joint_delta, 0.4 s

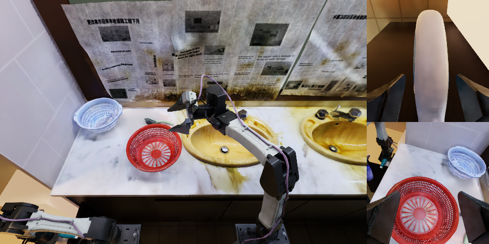R joints 31 108 97 3 -65 -21, 359 73 329, -10 99 -5, 97 11 24, 87. L joints 85 164 81 5 -1 -5, 31 693 -288, 0 22 -97, 100 0 0, 76. Camera -129 30 888, 65 -1 -76, -1 -100 1

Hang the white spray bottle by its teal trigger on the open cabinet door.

R500500500500500500501 L502466515449500502511
